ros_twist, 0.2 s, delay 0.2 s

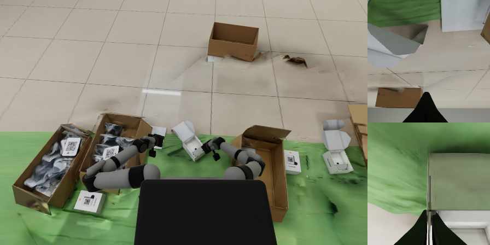R 435 -111 78, 29 23 -93, -60 80 0, 4. L 432 206 243, 60 -18 -78, 27 96 -2, 0. Camera -112 16 1408, 49 2 -87, 2 -100 -1

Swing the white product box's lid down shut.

right_twist: {linear: {x: -0.001, y: -0.005, z: 0.001}, angular: {x: 0.00, y: 0.00, z: 0.00}}
right_gripper: {position: 0.000}
left_twist: {linear: {x: 0.073, y: -0.075, z: -0.159}, angular: {x: -0.06, y: -0.30, z: -0.18}}
left_gripper: {position: 0.000}
